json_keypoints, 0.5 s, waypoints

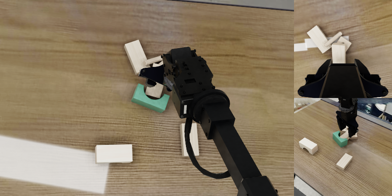R 335 28 56, 18 -4 -98, -26 -96 -1, 43. Camera 150 199 725, 23 -20 -95, -4 -98 19
{"arm": {"points": [314.0, 32.3, 173.9, 343.6, 58.3, 56.2, 327.0, -2.7, 55.6]}}

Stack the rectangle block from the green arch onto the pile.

{"arm": {"points": [324.0, 40.2, 166.9, 356.1, 65.7, 49.7, 338.7, 4.2, 49.0]}}
